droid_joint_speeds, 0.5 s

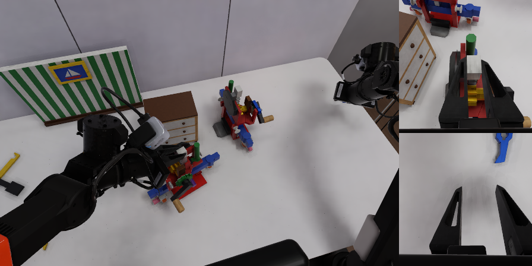R joints -25 121 -88 28 1 6, 426 -524 47, 43 -20 -88, -50 -86 -5, 34. L joints -37 102 -68 -1 -30 21, 316 0 169, 27 -83 -49, -95 -31 0, 14. Camera 58 25 663, 51 -13 -85, -26 -97 0

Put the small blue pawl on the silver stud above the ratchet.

[-0.05, 0.13, -0.23, 0.08, -0.06, 0.01, 0.63, 0.00, 0.00, 0.00, 0.00, 0.00, 0.00, 1.00]
